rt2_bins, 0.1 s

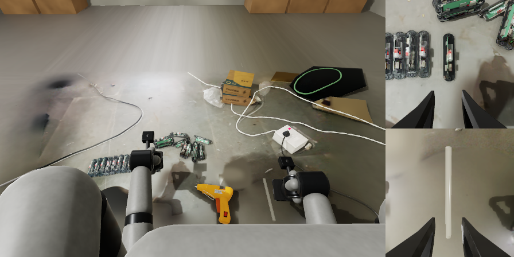R 383 -257 114, 37 -2 -93, -4 -100 0, 29. L 520 222 121, 58 3 -81, 6 -100 0, 29. Base. Camera 65 58 775, 70 0 -72, 0 -100 0

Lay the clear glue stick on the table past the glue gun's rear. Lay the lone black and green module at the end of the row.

1 128 128 128 128 128 128 169 128 128 128 128 128 128 168 128 128 128
